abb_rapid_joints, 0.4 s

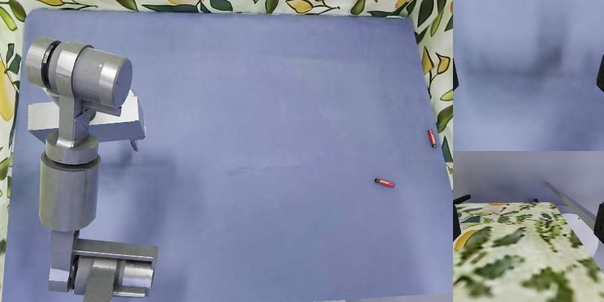R joints 39 24 148 116 -75 88 135, 263 -502 344, 1 -2 -100, -100 0 -1, 94. L joints -123 -89 104 -99 -13 132 -22, 510 412 60, -3 -1 -100, 2 -100 1, 94. Camera 293 271 757, 26 -13 -96, -11 -99 10
T_ROB_R: MoveAbsJ [39.5,24.3,148.0,115.9,-75.2,87.7,135.1], vmax, fine, tool0;
T_ROB_R: g_MoveTo 93.9;
T_ROB_L: MoveAbsJ [-123.3,-89.0,104.3,-98.7,-13.1,131.6,-21.6], vmax, fine, tool0;
T_ROB_L: g_MoveTo 94.0;

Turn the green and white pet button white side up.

T_ROB_L: MoveAbsJ [-136.1,-89.8,105.5,-75.5,-13.2,120.2,-22.0], vmax, fine, tool0;
